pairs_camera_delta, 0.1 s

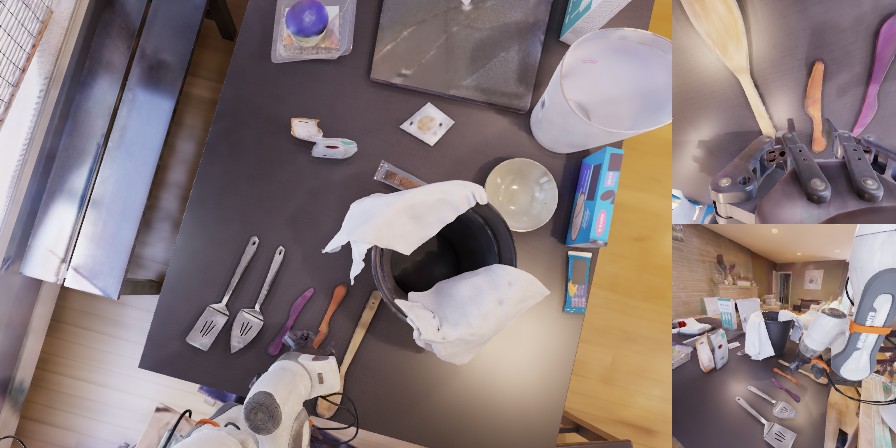R -29 256 1352, 28 -17 95, -79 -60 12, 36. Camera 1431, 0 -11 -99

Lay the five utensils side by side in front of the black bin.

position x=-18 y=+9 z=-25 rotation rx=-3.0 ry=-5.4 rz=+1.1 grip=+1
